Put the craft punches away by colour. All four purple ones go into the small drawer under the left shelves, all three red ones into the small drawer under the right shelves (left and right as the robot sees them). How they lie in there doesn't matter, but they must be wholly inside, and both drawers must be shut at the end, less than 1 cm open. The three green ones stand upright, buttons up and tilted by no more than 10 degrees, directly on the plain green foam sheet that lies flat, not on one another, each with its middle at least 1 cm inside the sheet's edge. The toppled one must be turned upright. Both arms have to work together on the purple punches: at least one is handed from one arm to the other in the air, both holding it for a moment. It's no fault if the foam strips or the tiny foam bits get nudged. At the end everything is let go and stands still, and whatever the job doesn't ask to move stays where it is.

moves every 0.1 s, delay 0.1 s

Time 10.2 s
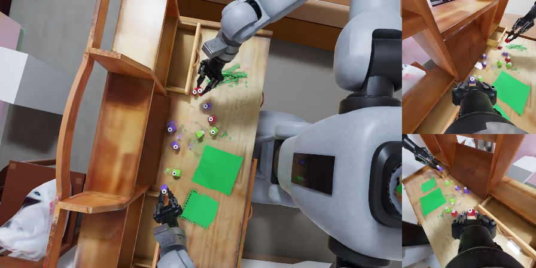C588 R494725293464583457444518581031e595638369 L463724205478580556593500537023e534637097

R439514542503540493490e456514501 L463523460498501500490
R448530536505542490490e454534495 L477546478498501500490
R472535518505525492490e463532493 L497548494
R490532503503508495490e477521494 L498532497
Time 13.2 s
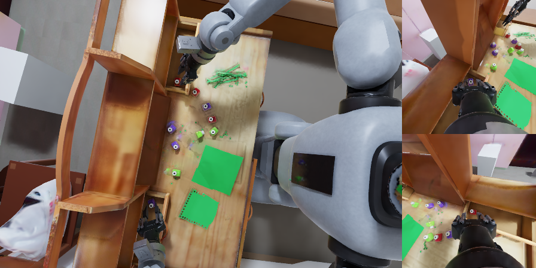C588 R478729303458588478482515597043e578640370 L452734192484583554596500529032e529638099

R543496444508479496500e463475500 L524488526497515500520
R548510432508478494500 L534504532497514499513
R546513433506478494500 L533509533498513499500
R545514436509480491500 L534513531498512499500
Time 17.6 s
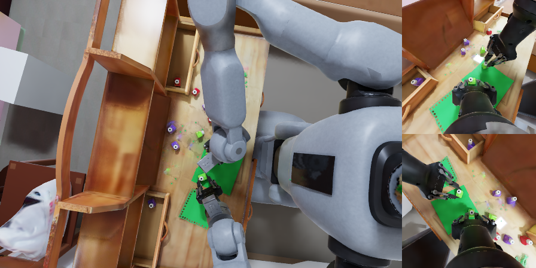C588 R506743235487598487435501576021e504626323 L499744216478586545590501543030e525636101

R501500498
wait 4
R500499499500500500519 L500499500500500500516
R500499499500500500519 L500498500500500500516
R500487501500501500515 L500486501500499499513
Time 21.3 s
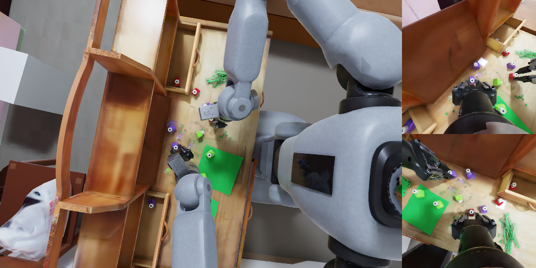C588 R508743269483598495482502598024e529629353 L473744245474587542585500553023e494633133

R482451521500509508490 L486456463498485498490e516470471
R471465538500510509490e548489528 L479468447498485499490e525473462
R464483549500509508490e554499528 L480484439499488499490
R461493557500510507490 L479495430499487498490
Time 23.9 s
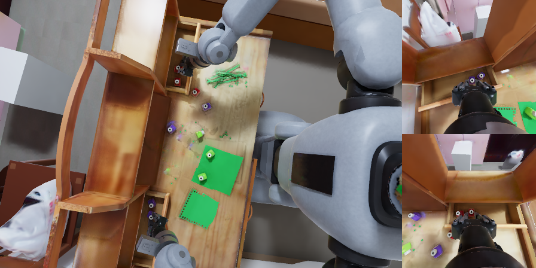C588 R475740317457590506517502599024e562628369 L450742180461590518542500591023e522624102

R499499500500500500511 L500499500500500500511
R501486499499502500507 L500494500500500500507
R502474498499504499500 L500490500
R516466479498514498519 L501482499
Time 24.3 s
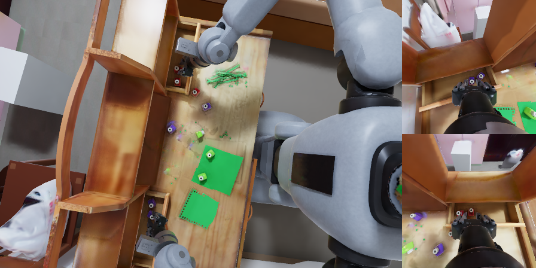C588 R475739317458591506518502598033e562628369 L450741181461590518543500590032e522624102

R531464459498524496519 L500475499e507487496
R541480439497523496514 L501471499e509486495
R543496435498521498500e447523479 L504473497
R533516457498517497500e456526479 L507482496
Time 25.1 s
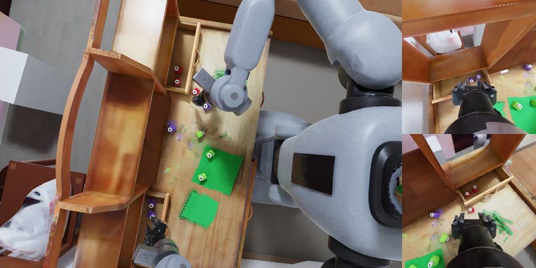C588 R494733294471593521564503577052e541636360 L452726180461590518543500590032e528618098

R501502501 Le499496501
R501502501 Le499496501
R501502501
hold
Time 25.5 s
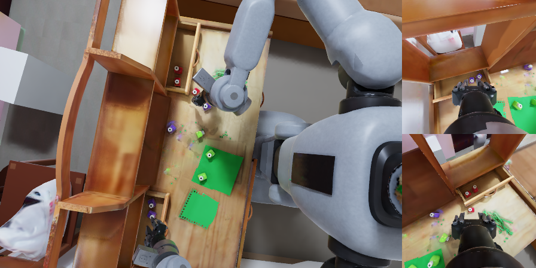C588 R494733294471593521564502577052e541636360 L452726179461590518542500591032e528617098

hold
hold
hold
hold
hold
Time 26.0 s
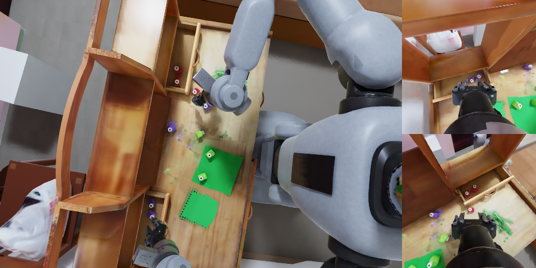C588 R494733294472594521564502577052e541636360 L452726179461590518542500591032e528617098

R498507502
R496515504
R495521507
R494524507
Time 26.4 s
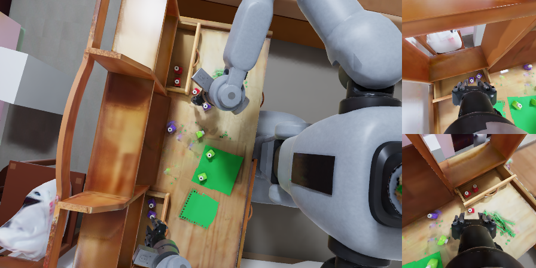C588 R493737295472594521564503576052e541637360 L452726179461590518542500591032e528617098

R496518504e493500496
R498510502e492496496
R496502501500500500467
R496501500500500500467
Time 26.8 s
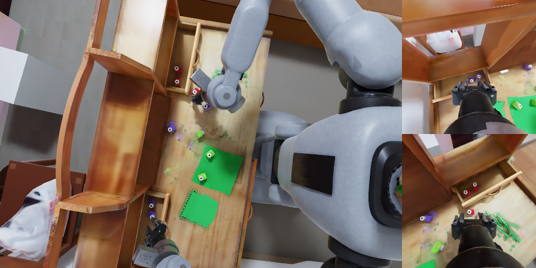C588 R492744297472594521565502576048e540638359 L452726179461590518542500591032e528617098

R497499499500500501477
R498499498500500501490
R498499498500500501490
R499499498500499500490
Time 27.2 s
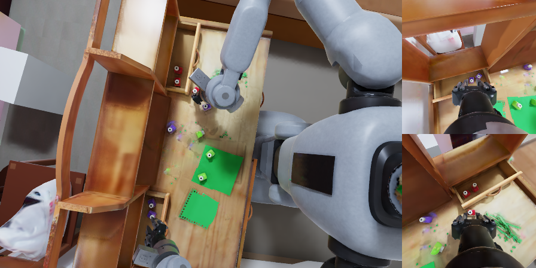C588 R492744297472594521565502576031e539638359 L452726179461590518542500591032e528617098

hold
R501488499
R502477499
R500458507500491502490
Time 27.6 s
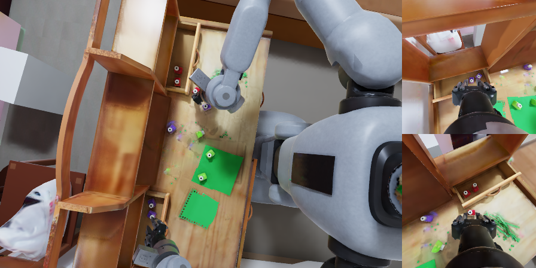C588 R492741296473594521565501576031e541636360 L452726179461590518542500591032e528617098

R499444515500484503490
R489455536500483504490
R479473551500483504490
R475491564502485503490
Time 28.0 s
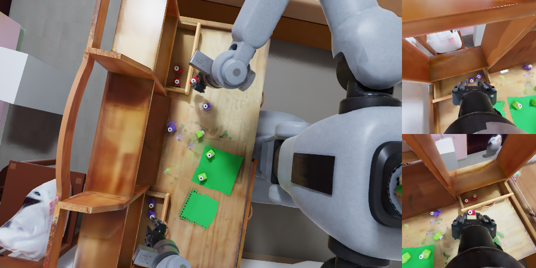C588 R489724305465593513544504590031e558626368 L452726179461590518542500591032e528617098

R473500566502485503490
R479524551502487503490
R484544535503488503490
R496546516502492500490
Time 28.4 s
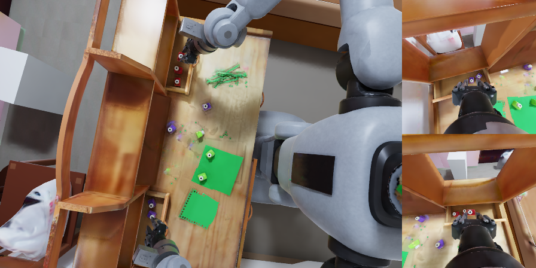C588 R479725324457590507524504597031e576624371 L452726179461590518542500591032e528617098

R500535508e490512499
R499520502e493511499
R500512501
R499504501
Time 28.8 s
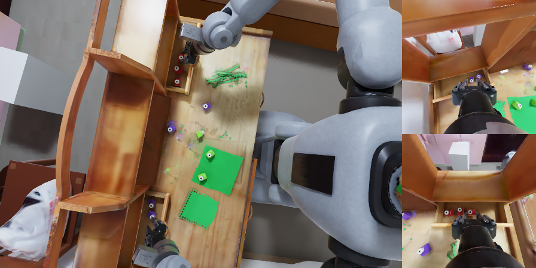C588 R477740328457590506517502599031e572628371 L452726179461590518542500591032e528617098

hold
hold
hold
R500500501500501500514 L503502511500501500519
R500499500500501500511 L506503522500502501520
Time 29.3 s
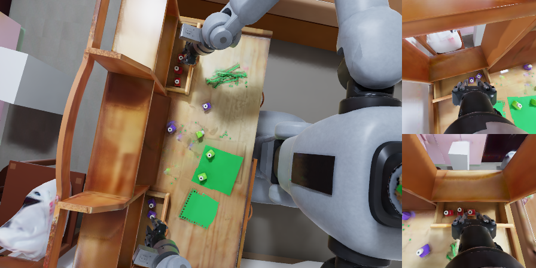C588 R477741328457590506517502599032e572628371 L452726180461590518542500591035e527617099

R501493500500500500507 L512505544500505501514
R503487499 L516506559501506501500
R506473499500500503500 L519506567501507501500
R509463498501500506500 L520507565501507501500
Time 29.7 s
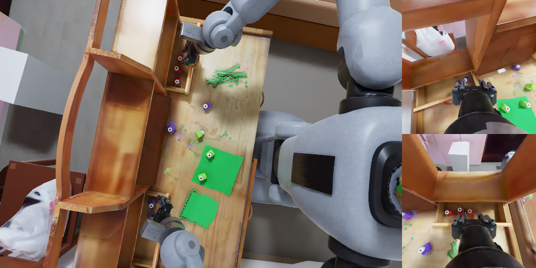C588 R478739328457590506517502599040e573628371 L455727196461590521547500588051e517617105

R519465496501500510540 L519507567501507502500
R527471493501500512540 L519507565501506502500e465523540
R536492492501501512540 L519507566501507501500e469529541
R539508490501500512532 L518507566502506501500
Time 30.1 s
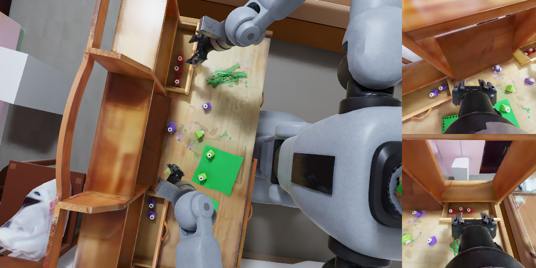C588 R484725328445583508517502599071e590624371 L463730223461588525555501583051e501622122

R530528492501500507520 L515507565502506502500
R516539496500501504509 L515508563501506502500
R504534499 L510506547500504502500e488527537
R503526502 L505503531e495524523
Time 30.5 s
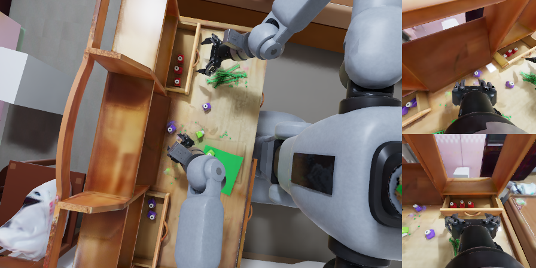C588 R493733325433573510517503599102e593624371 L472733253462587532564500577051e489631144

R499511502 L500503513
R501504501 L498500505
L497501498
L498500498
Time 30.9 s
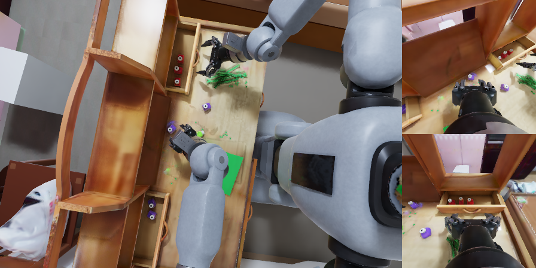C588 R493738326433574510517502599102e589626371 L473734259462587532565500576051e488637149

L498500499
L498500499
L498501499
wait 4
R493500501 L497507502
R487500502 L493515504
R472498506 L491523507
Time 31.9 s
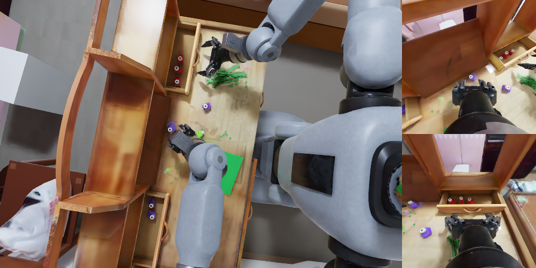C588 R492739325434574510517503599102e587626371 L472736259461586532564501577051e488638150

R462498508 L490526508
R455497509 L493519506e502514505
R455496509 L495511503e502511501
R464496507 L498505502501501500467
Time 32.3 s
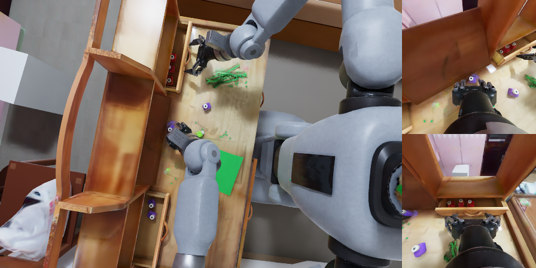C588 R479739327434575509517503598102e579628371 L469744261461587531564501577051e488643153

R473496506 L499502502501501500467
R482497505e496506499 L500501500500500500477
R487497504e499505499 L501501499500500500489
R494498503 L501501499500500500489
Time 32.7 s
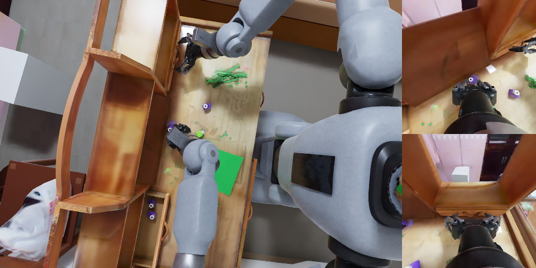C588 R471739329434574510517502599102e574630371 L468745262461586533565500576030e488644153

R497499502 L501501499500500500489
R498499502
R498499502
R498499502
R498499502
R498499501
hold
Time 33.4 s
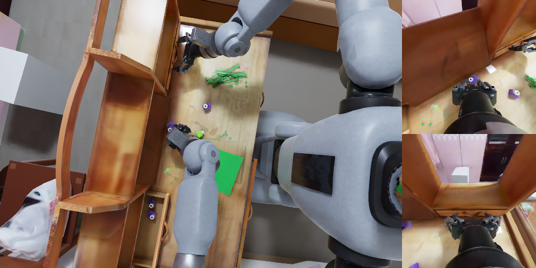C588 R469738329433574510517502599102e574630371 L468745262461586533565500576030e488643153

hold
R504494500 L503489499
R508490499 L505477499
R518483493501497497460 L500460484500495499490
R525479487502494492460 L497451467500490498490
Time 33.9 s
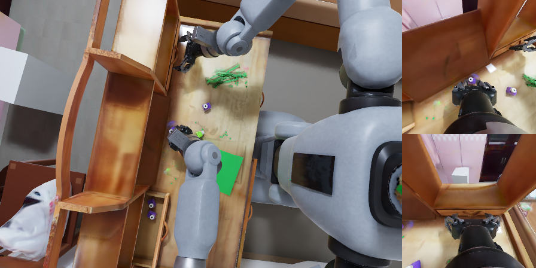C588 R472736329434575510516502599097e576629371 L470740259462587531563500578030e489641149

R524484477502492490460 L489465448500490499490e519491449
R520491469502491490474 L486483441500492499490e528499442
R521497464501491490485 L484495432499491498490
R520498462501491490494 L484492436500491499490
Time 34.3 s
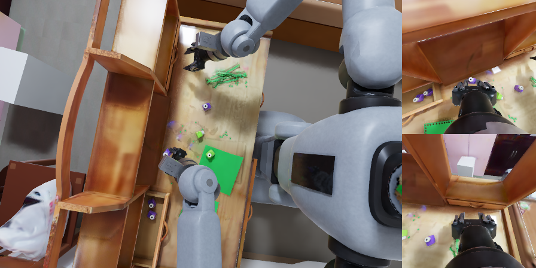C588 R482732320446584506505496600050e580627371 L465730236461589524551500586030e497637130

R521500463501490490500 L482492434500491500490
R520499463500489490500 L482493434500491500490e542493454
R520500464500490490500 L482494433500491500490e544495459
R519499464500490491500e478508497 L482493434500491499490
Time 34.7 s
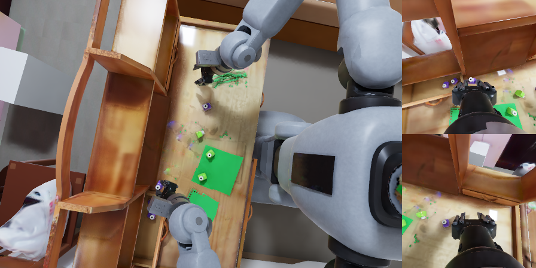C588 R491733306459591500491495599046e572628371 L459728207459590518539500592030e513633110

R521500463500489490500e476508496 L481494432500490499490
R522501464499490490500 L477493432500490501490
R521501464499490490500 L476511439499489501490
R520500466499489491500 L476527449499488500490
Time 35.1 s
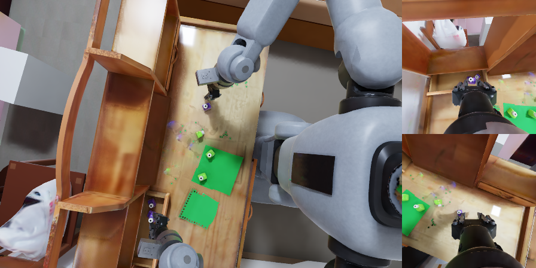C588 R499733294472596496478498598046e564631369 L453728182459590513528499596030e528629098

R514499474499491494500 L484534472499492500490
R510500482499495495500e479493494 L487530488499496501490
R505500491500497498500e484489496 L493519503
L494509501
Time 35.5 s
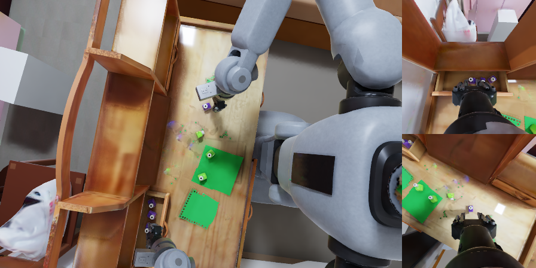C588 R505734282483598492467502594046e554631366 L447741169458591507517500599030e529631098

L494501501
L496499502
L496497502
L496497502
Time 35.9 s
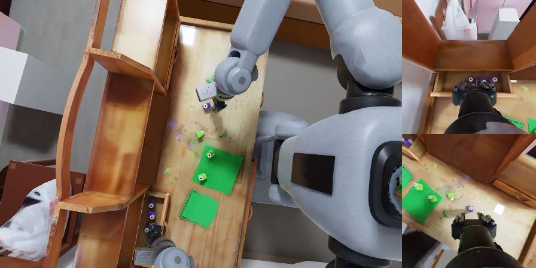C588 R505734283483598492466502594046e552629366 L447743169458591507517501599030e528632099

L496497502
L496498502
L497498502
L498498501
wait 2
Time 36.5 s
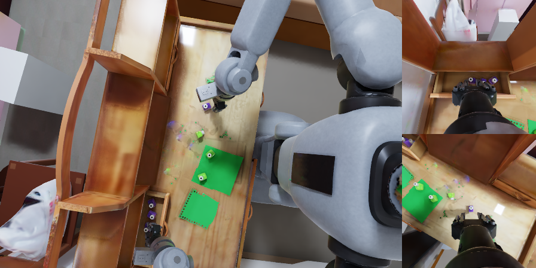C588 R505734282483598492466502594046e552629366 L446742169458590507517501599030e527632099

hold
hold
R499508500 L500500501500500500514
R498515499 L500500501500500500510
R499523500 L501493500500500500507
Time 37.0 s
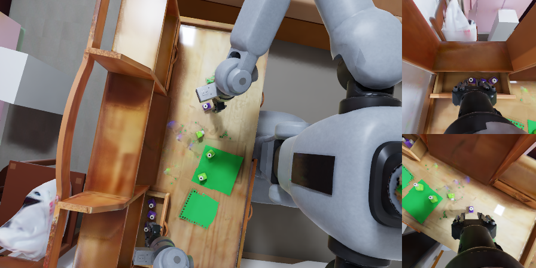C588 R505735282482598492466502594046e551630365 L446742170458590507517500599035e528632099

R498526500e484502493 L501485499
R499520501e485497494 L503471499
R498511503 L504461499
R498505503500501500466 L503466501
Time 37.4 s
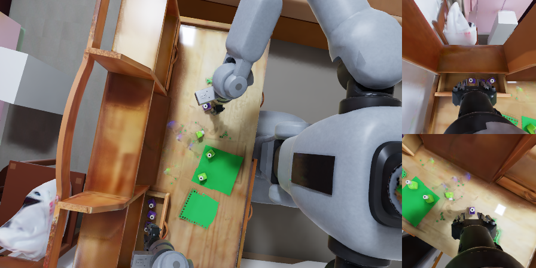C588 R504743281483598491466502594046e546631364 L446736169458591507517501599039e529630098

R499503502500501499466 L502477501
R500502502500501499477e494493498 L503491500
R501502502500500500490e494493498 L501497499
R501502502501500500490 L502501499
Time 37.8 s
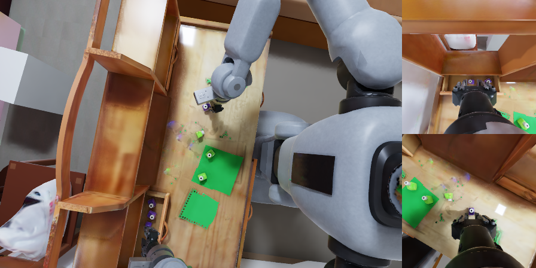C588 R503744281483598491467503594023e545630363 L446726170457590507517500599039e532628096

R501502502501500499490 L502501498
R501502502 L502501498
R501502502
R501502502
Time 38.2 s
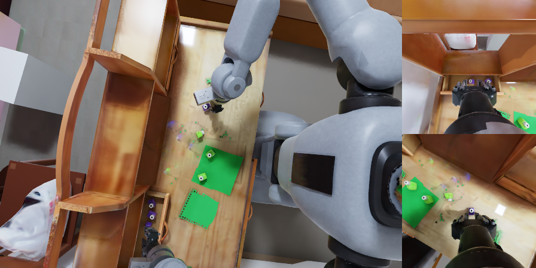C588 R503744281483598491466502594023e544628363 L447726169457590507517500599039e532628096

R501502502
R501502502
R501502502
R501502502
R501502502
R501502502
R501492502 L506499508500507499500
R501482502 L512498516499513498500
R496469493498488503490 L522495531498524499500
R493463485495475506490 L530492544498534499500
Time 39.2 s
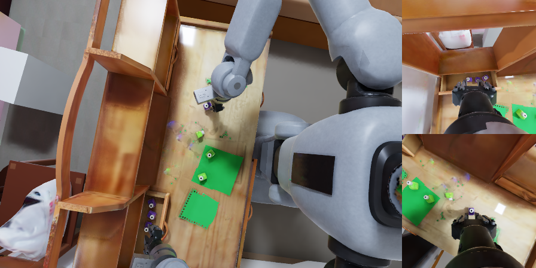C588 R504739281484598491463503593023e545626363 L451725174460591511531502595039e532626096

R490469472495472508490e498475499 L537492549499537499500
R487477461496473509490e475471488 L537492548499540502500e481455512
R487486452497472509490 L539493546500539503500
R486493450497474509490 L538493547501538504500
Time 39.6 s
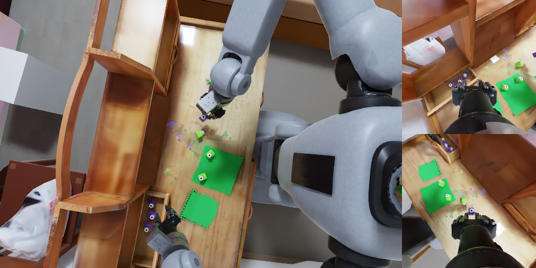C588 R500728267479595476429502570023e542618361 L465723193470591529576504565039e527614100

R485497449497475509490 L537492548503537506500
R485498448497475510490e458489469 L537493548504537507500
R485498448497476511490e459486465 L537493547504536508500e480485516
R485498451498476512490 L536493547505536509500e478486519
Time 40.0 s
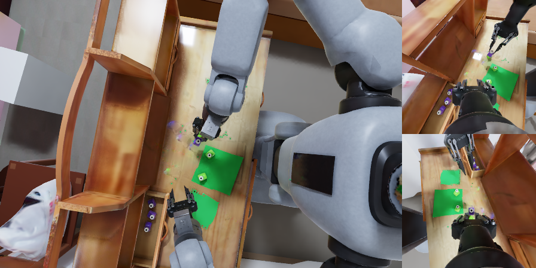C588 R495726246477590463408493539023e527615351 L480720212482587546598511516039e522610103

R488499464499482509490 L528495535505527507500
R492499476499489507490 L520497523504517505500
R495499489499495504490e489488485 L510499511502508503500
R499501497e493488490 L505499505
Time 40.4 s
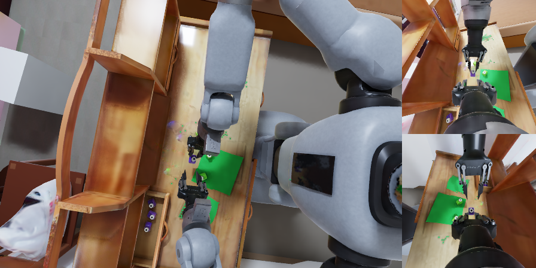C588 R491725232476586455403482518023e517612341 L490718224491583555596521484039e516607108

R497500502
R498500500
hold
hold
